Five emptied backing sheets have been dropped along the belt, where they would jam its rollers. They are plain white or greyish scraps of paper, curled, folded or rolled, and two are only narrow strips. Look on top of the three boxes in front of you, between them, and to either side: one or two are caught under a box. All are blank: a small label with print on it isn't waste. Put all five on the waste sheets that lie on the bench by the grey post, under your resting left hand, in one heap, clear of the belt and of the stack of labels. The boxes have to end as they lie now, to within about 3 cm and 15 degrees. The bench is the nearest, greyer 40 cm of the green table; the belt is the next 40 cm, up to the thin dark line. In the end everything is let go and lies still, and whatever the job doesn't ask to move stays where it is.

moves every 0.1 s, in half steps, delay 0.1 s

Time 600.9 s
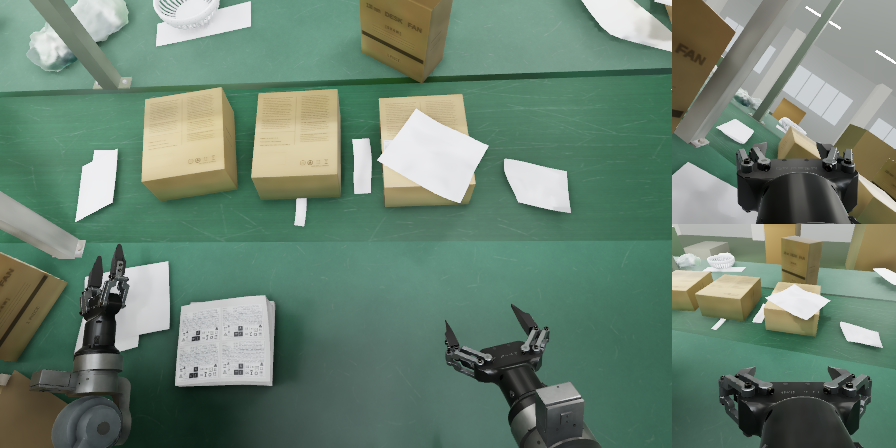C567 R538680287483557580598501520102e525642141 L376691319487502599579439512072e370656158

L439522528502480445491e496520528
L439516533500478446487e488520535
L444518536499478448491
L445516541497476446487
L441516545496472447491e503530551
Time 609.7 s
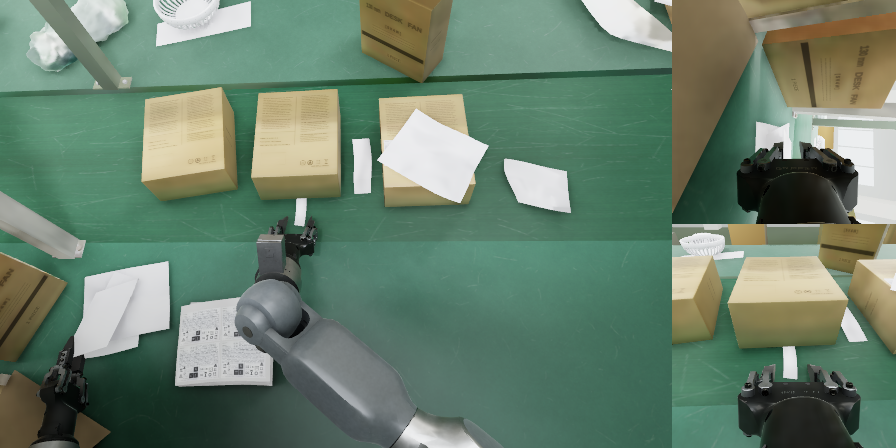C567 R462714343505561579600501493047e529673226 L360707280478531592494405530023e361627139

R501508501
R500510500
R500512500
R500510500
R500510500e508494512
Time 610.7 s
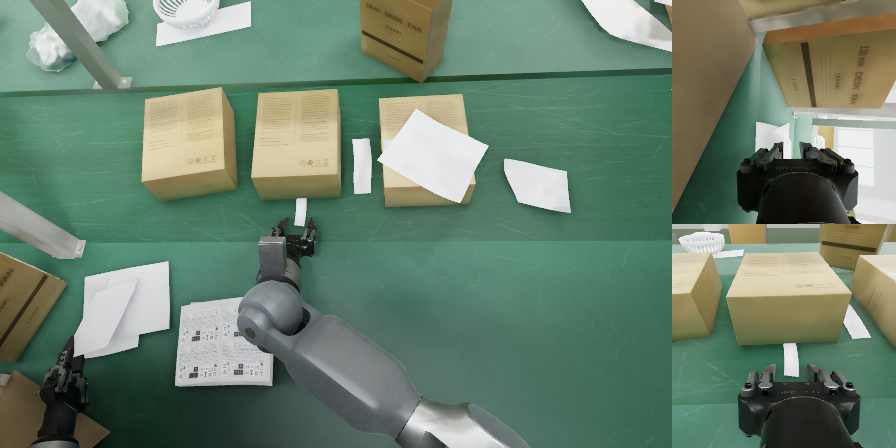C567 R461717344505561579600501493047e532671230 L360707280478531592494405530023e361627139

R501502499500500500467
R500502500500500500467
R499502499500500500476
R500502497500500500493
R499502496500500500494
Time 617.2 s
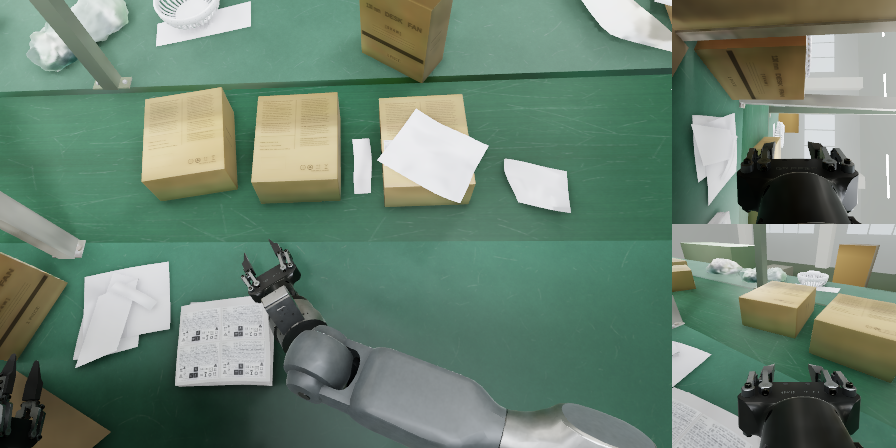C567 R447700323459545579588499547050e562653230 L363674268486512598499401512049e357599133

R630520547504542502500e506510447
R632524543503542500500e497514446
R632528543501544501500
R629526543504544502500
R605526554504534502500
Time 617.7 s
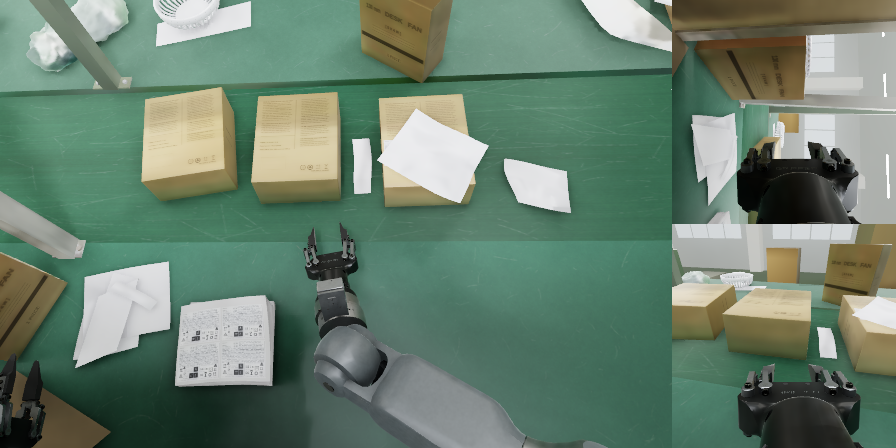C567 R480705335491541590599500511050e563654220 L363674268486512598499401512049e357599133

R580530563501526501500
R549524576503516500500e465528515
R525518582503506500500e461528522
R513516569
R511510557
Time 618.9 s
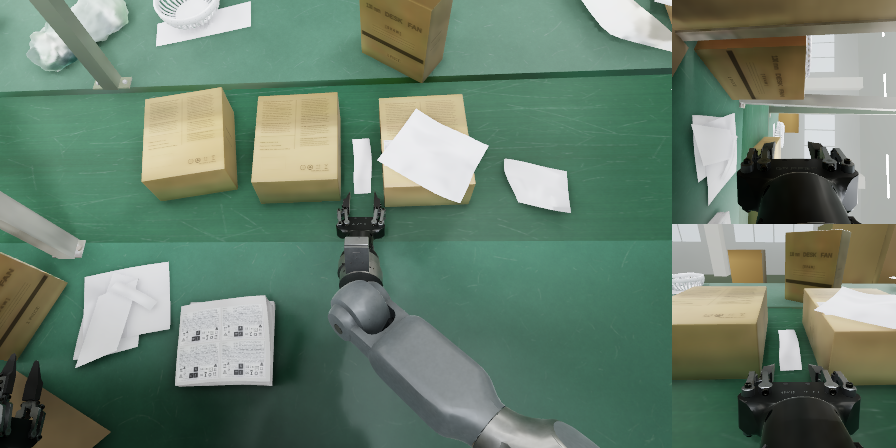C567 R494714356504540592600500495050e555660225 L363674268486512598499401512049e357599133

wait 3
R500500506
R501502510
R502504514
R502504511
R502504511
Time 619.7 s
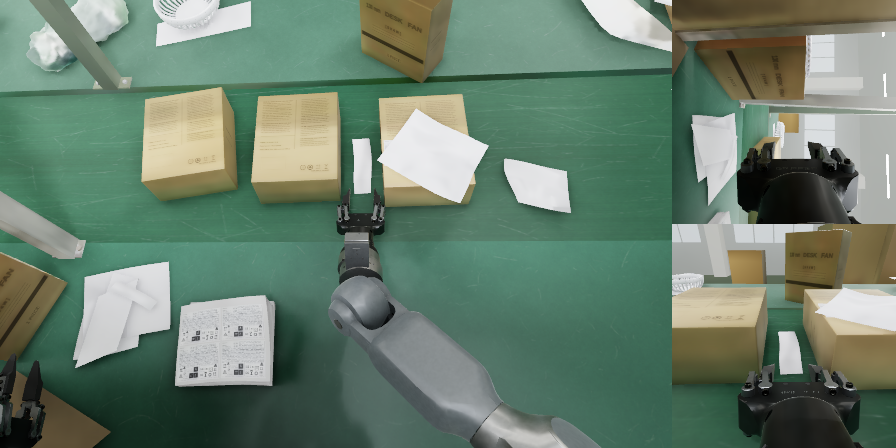C567 R494714358504540592600501495050e554661226 L363674268486512598499401512049e357599133

R501504513
R501506513
R502504511
R503508506
R501512501
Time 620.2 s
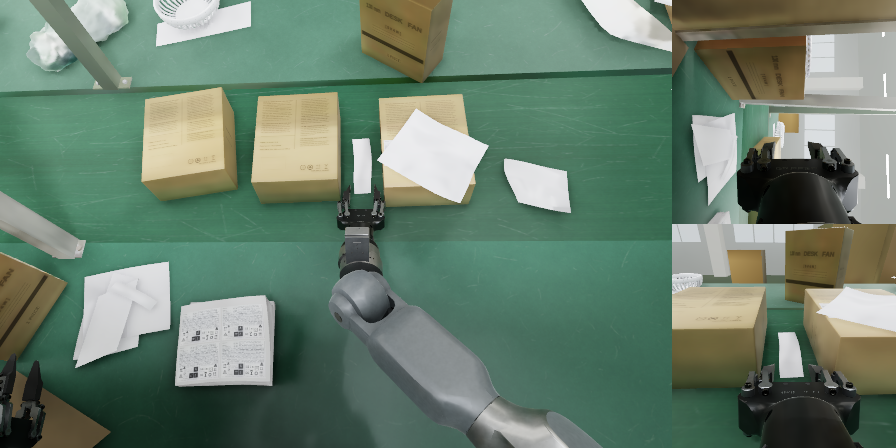C567 R495715361504540592600501495050e553661228 L363674268486512598499401512049e357599133

R500514500
R499516499
R497512497
R497512497
R499514499
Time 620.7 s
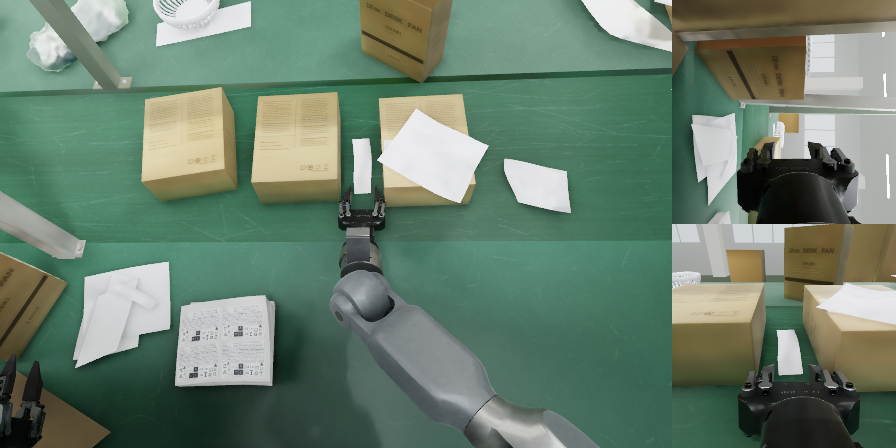C567 R495717362505540592600501495050e552662228 L363674268486512598499401512049e357599133

R499518496
R500522494
R500500500500500500500
R500500500
hold
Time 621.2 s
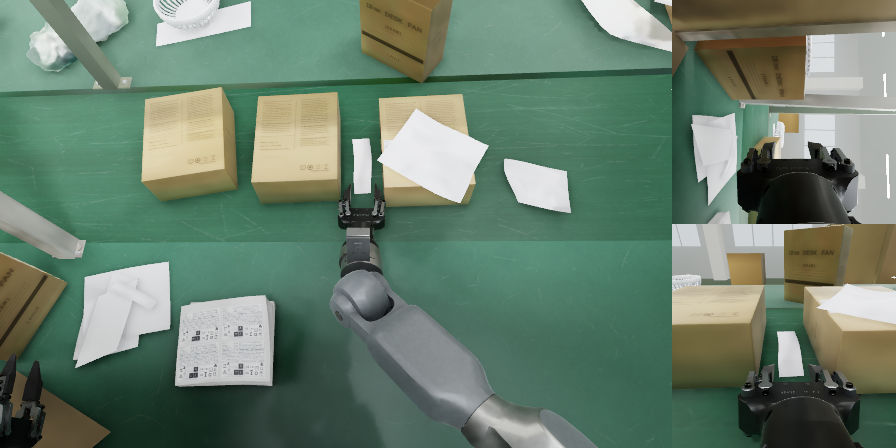C567 R495717362504538592600501495050e551662228 L363674268486512598499401512049e357599133

hold
R499502499500500500480
R499502499500500500480
R500502497500500500485
R500502497500500500495
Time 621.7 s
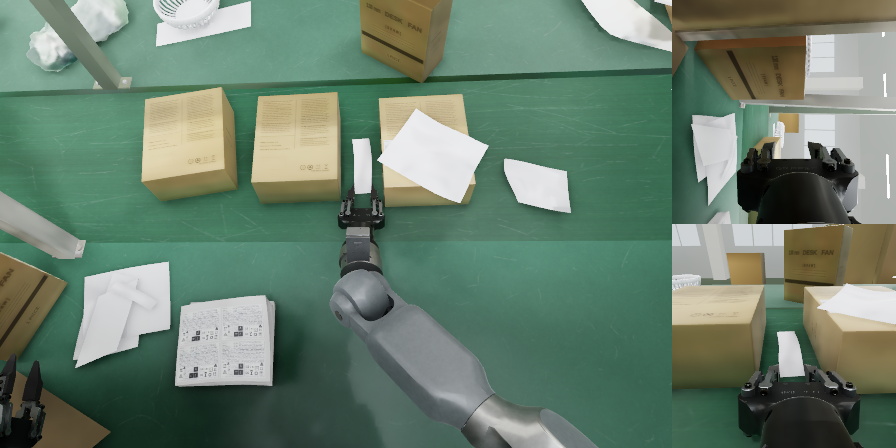C567 R495717362504538592600501495035e552662228 L363674268486512598499401512049e357599133

R499502496500500500495
R499502496500500500495
R499490490500500500505
R499476484
R496450463
R496430447
R494450463
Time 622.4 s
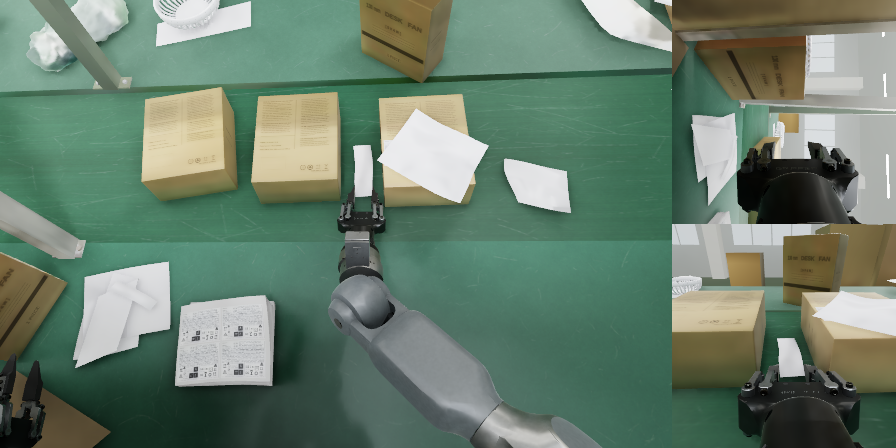C567 R495711357505539592600500494035e554660226 L363674268486512598499401512049e357599133

R494478487e504502483
Re495506491
hold
R499496501
R499496501
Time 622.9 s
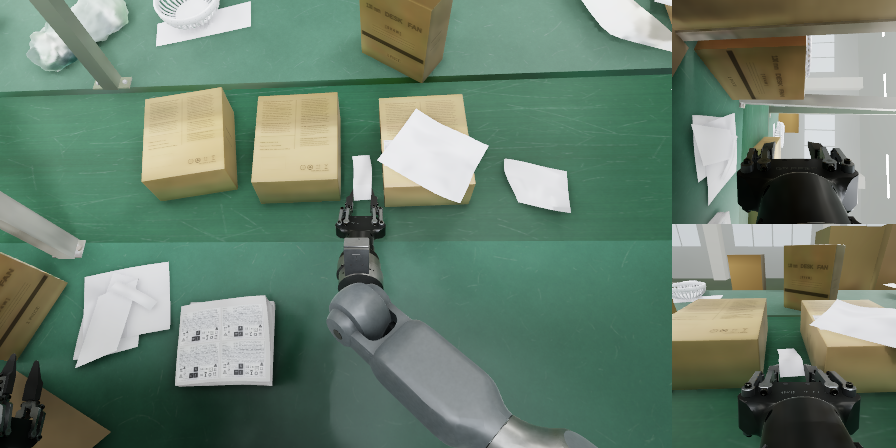C567 R495707354505539592600501495035e556659222 L363674268486512598499401512049e357599133

hold
hold
hold
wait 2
R499490484
R499480466
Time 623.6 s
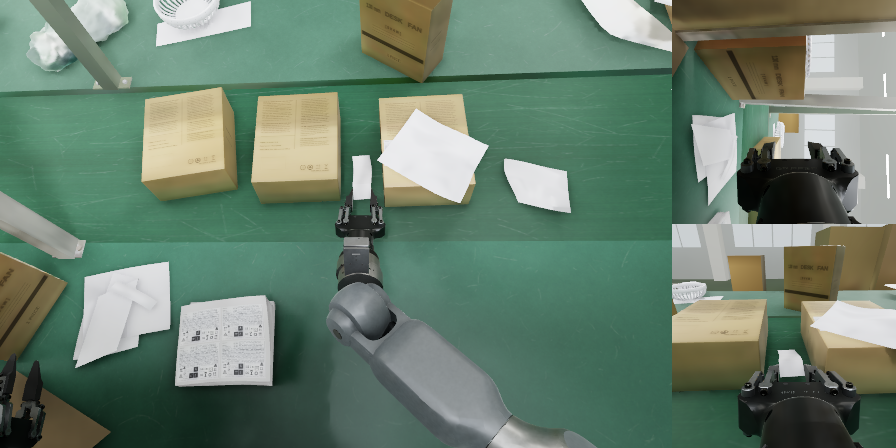C567 R494706354505538592600501495035e557659221 L363674268486512598499401512049e357599133

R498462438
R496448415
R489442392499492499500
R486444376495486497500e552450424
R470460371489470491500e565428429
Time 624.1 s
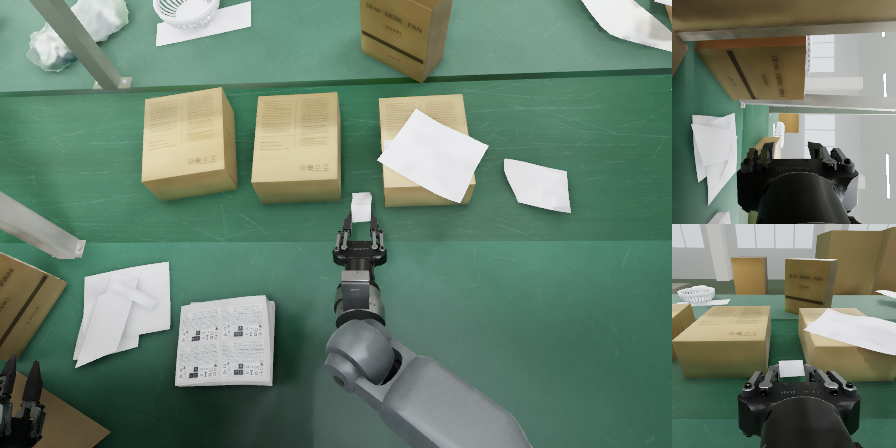C567 R494695334503539592600500497035e565653212 L363674268486512598499401512049e357599133

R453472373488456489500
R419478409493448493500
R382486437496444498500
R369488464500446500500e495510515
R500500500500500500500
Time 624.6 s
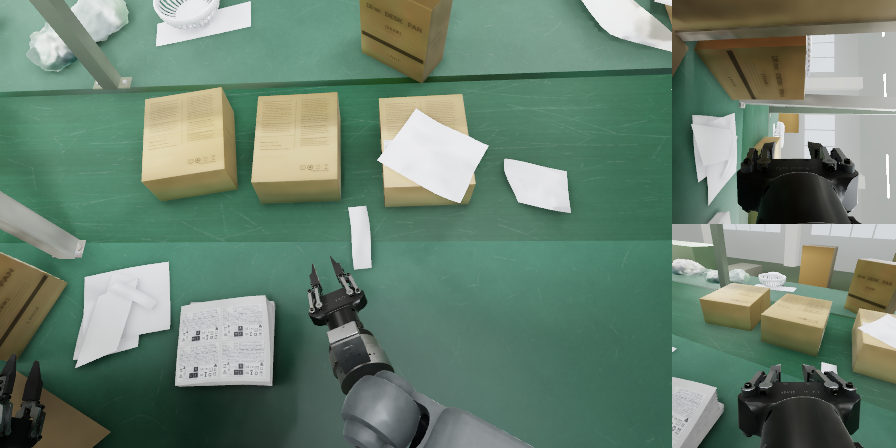C567 R473690310467546583592495539031e577638205 L363674268486512598499401512049e357599133

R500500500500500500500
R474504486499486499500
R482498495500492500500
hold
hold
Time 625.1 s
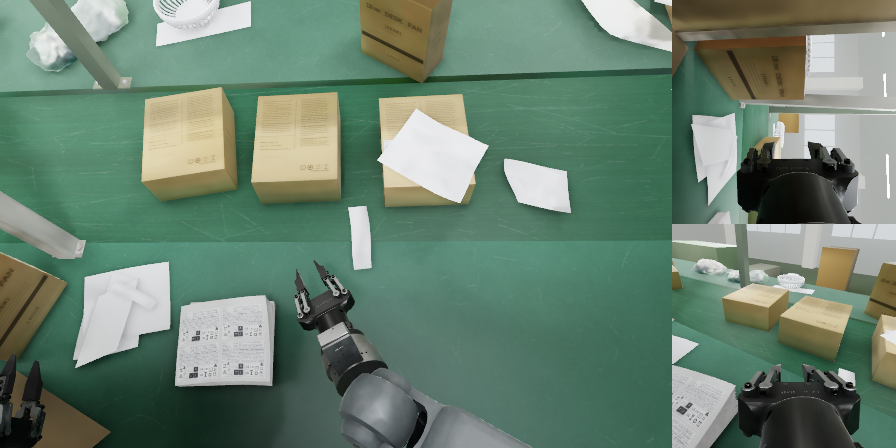C567 R469689309462546581590495544031e576640204 L363674268486512598499401512049e357599133

hold
R513508512500506500524
R526518520497512500524
R549534537496522501520
R568544549494530503507
R585560559491538502507
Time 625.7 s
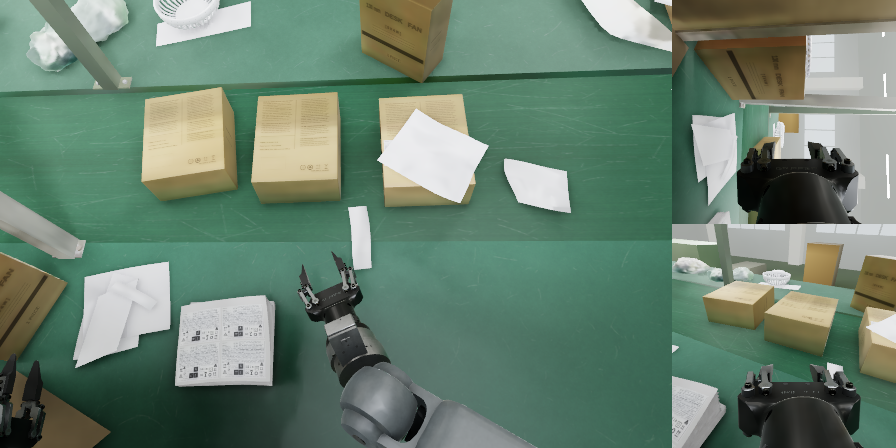C567 R476693314471547584594497534055e574642204 L363674268486512598499401512049e357599133

R591566566490542501505
R574570565491534502505e452556497
R556568563496524501500e450552501
R533560546497514500500
R511550530
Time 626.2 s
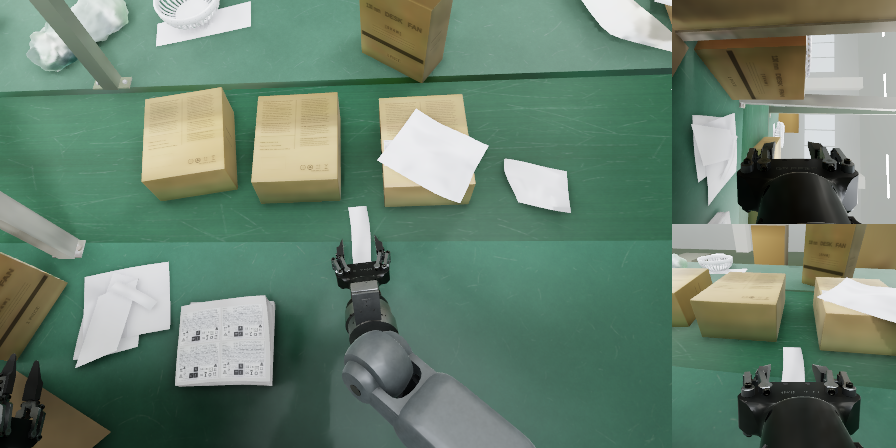C567 R493709329493552585600500508061e565653204 L363674268486512598499401512049e357599133

R503522519
R503510506
hold
hold
R500506503
R500512503
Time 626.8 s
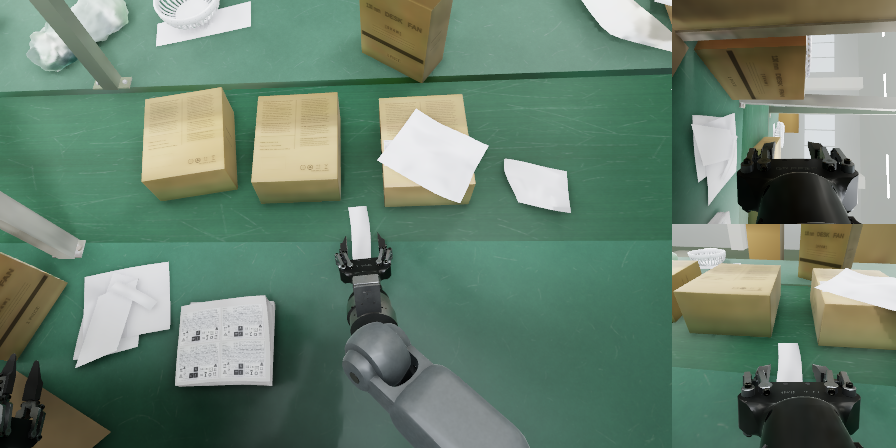C567 R494713332495552585600500506061e562656206 L363674268486512598499401512049e357599133

R500510503
R499512501
R499512501
R500514500
R500514500
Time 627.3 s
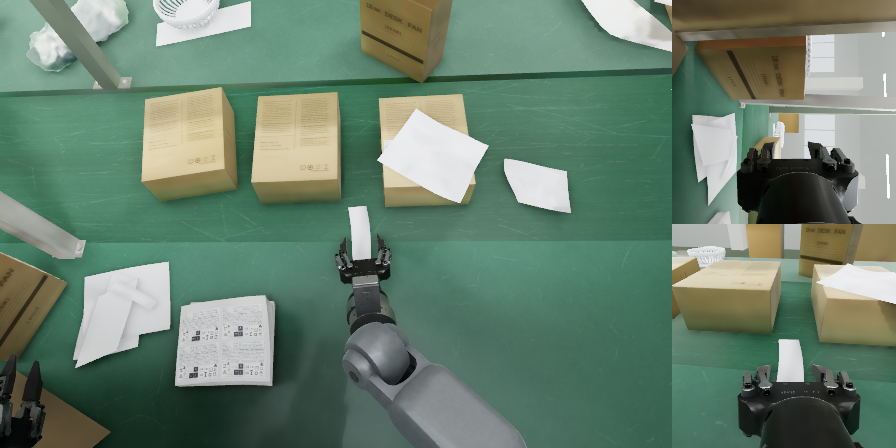C567 R493716333495552585600500506061e561657206 L363674268486512598499401512049e357599133

R500514500
R500514500
R501518499
R500500500500500500500
R500500500
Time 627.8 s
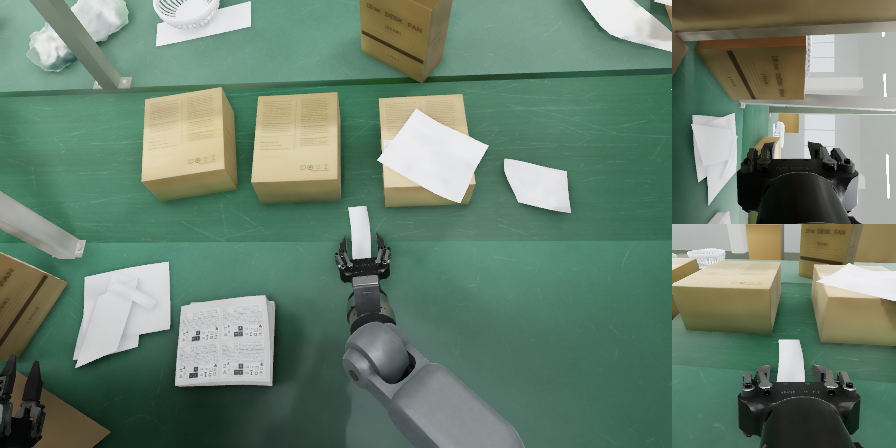C567 R493717334495551586600500506062e561657207 L363674268486512598499401512049e357599133

hold
hold
R501502499500500500468
R500500497500500500468
R499500496500500500477
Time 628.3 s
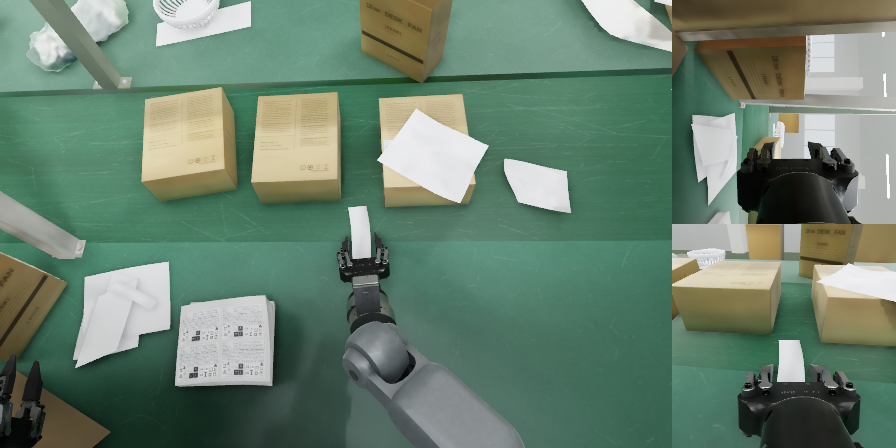C567 R493717334495551586600500506046e561657207 L363674268486512598499401512049e357599133

R500502494500500500493
R500502494500500500493
R500502494500500500493
R499488493
R500476492
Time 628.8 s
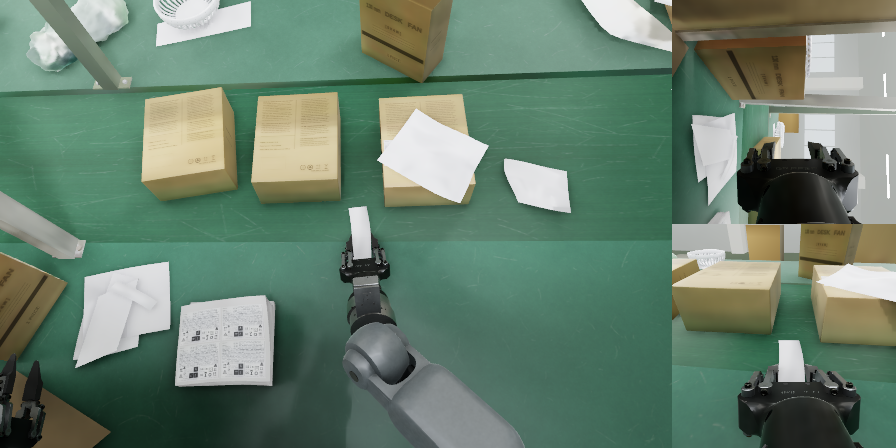C567 R493717333495551586600500506037e561657206 L363674268486512598499401512049e357599133

R498446489
R501424486
R498444491
R499476499
hold
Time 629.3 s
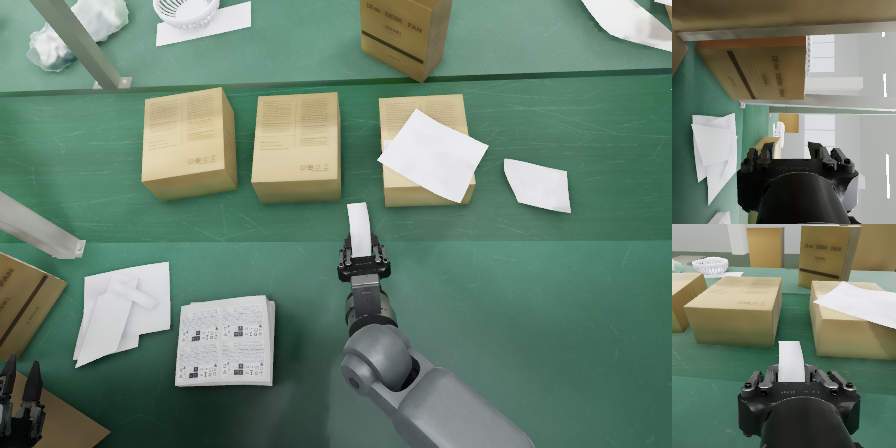C567 R493706331494551586600500506037e564654205 L363674268486512598499401512049e357599133

Re495504491
Re495504491
hold
hold
hold
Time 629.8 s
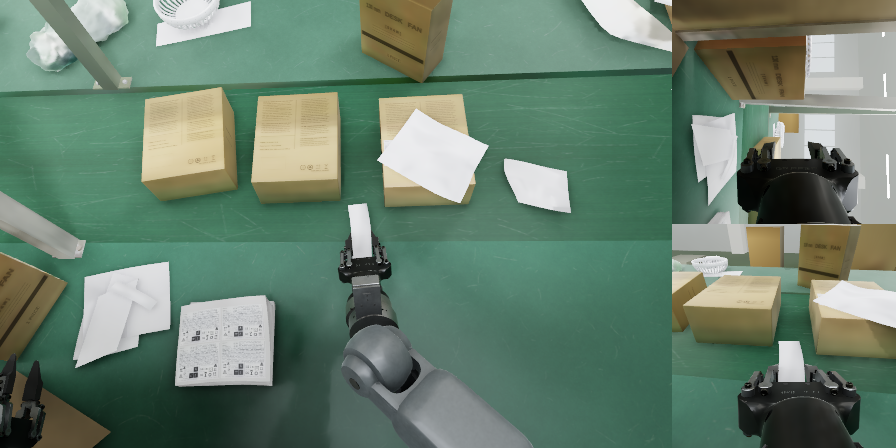C567 R493706331495551586600500506037e564654204 L363674268486512598499401512049e357599133

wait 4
R482494495497494500490
R464486489497486500490
R433470485497476503490
R412462479497468503490
R388452474497462503490
R380452471497460503490
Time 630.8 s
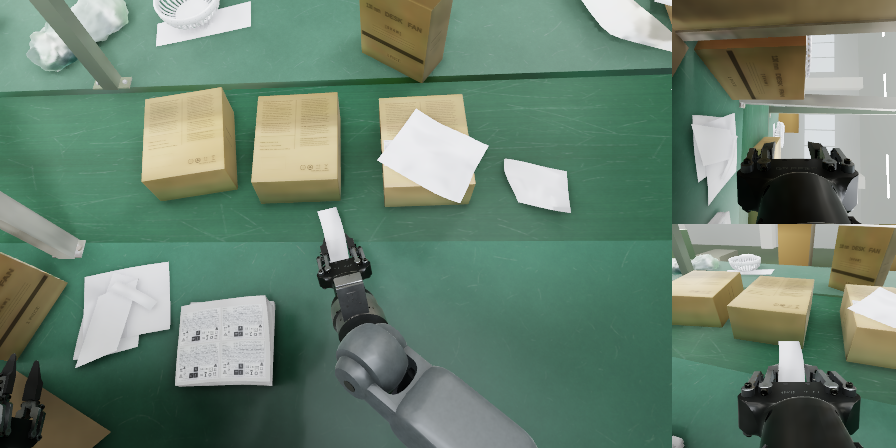C567 R478701326478554581597502525037e565653207 L363674268486512598499401512049e357599133

R371450470500460503490
R370454471504460502490
R369458470507462502490
R370462469507464502490
R366464467508464503490
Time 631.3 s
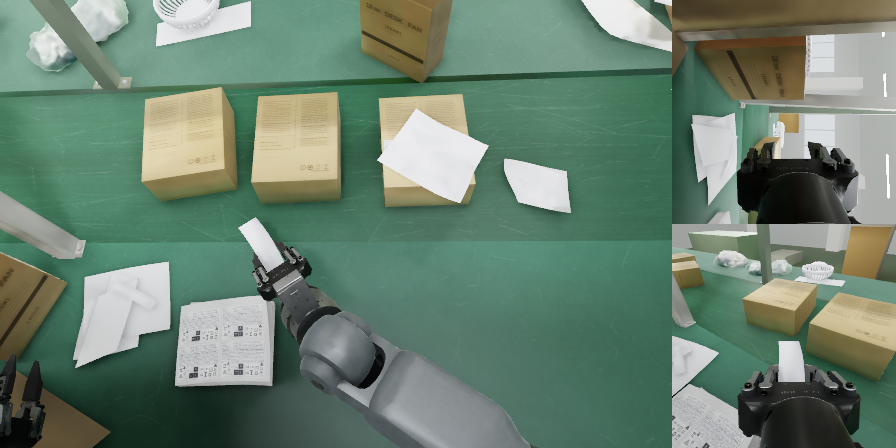C567 R446690318450552569582502557037e561656219 L363674268486512598499401512049e357599133

R369466470510466502490
R372476467510466499490e458508585
R369478464508464500490e457500592
R371490460507460499490
R372502456507458499490
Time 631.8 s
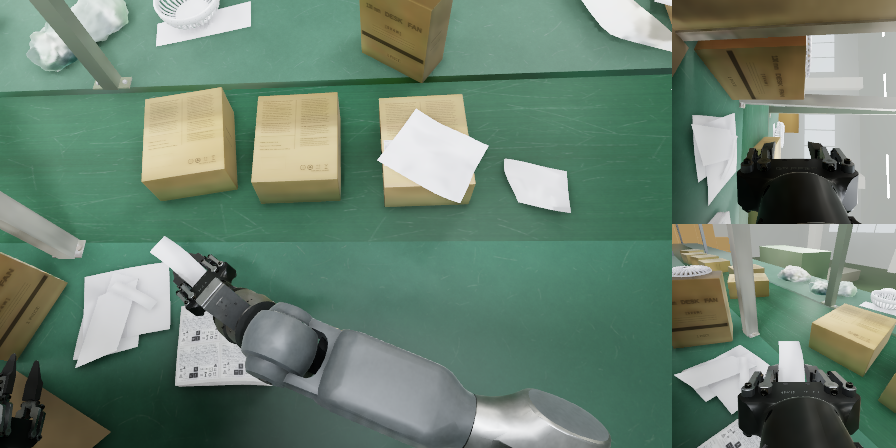C567 R412683308429546553560499580037e550659237 L363674268486512598499401512049e357599133

R394538444502458496490
R413566436496456493490
R435588445492462491490e465478566
R447592459493470493490e461484556
R454588482496484493490
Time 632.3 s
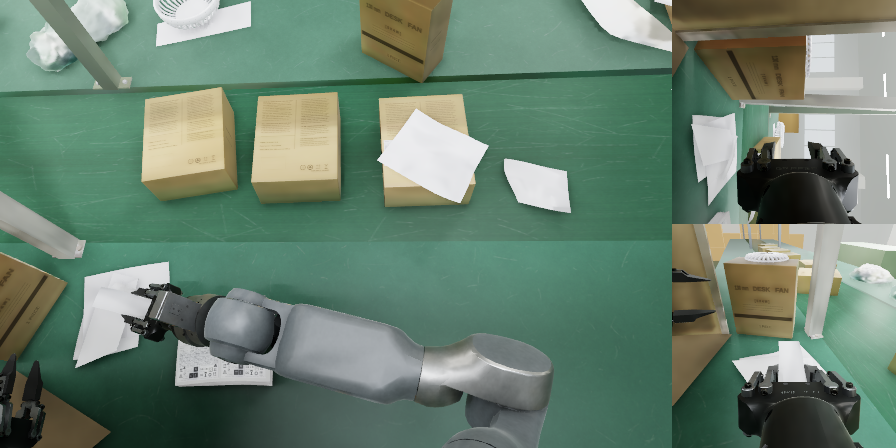C567 R388694292416549523526500596037e539658254 L363674268486512598499401512049e357599133

R455578500497494494490
R460558509
R470550508
R486532505499500499530
R497516500499500499530
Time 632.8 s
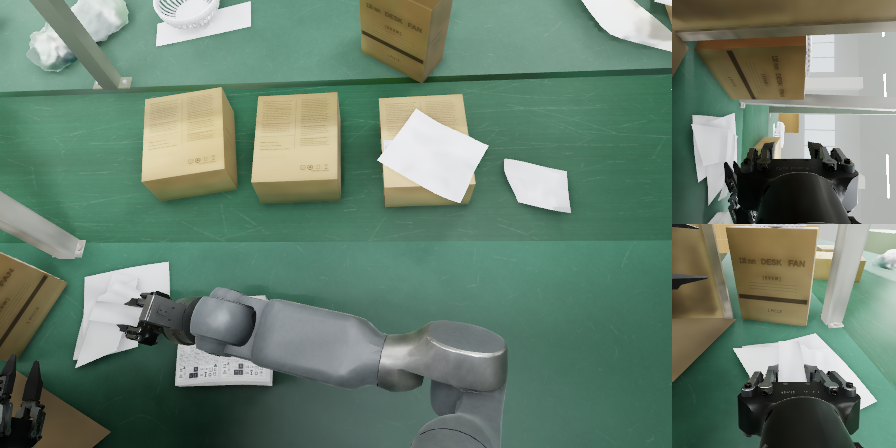C567 R378708292416551518521500598040e529659258 L363674268486512598499401512049e357599133

R501506501500500500523
R501504501500500500507e501492510
R503506500e501492510
R504504504
R503502503
